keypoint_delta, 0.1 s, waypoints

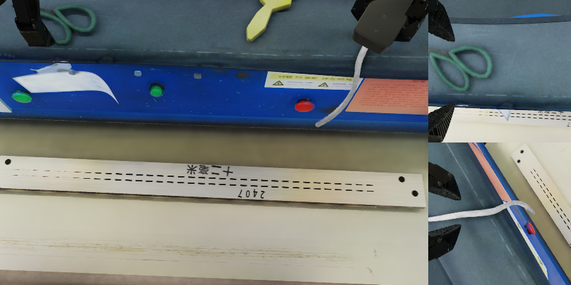R 276 583 435, 12 97 20, -83 -2 56, 42. L -266 594 452, 0 100 5, -3 5 -100, 95. Camera 950, 0 93 37, 100 0 0

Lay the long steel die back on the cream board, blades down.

R500480479533501478467499526 L500480480500500500500500500
